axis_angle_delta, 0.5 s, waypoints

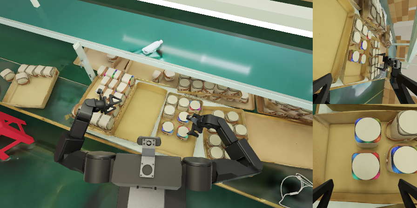R 345 -236 189, 11 53 -84, 98 -22 -1, 99. L 395 228 347, 38 -79 -48, 5 -50 86, 99. Camera -130 -40 1279, 50 3 -86, 6 -100 0

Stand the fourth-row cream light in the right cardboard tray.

done
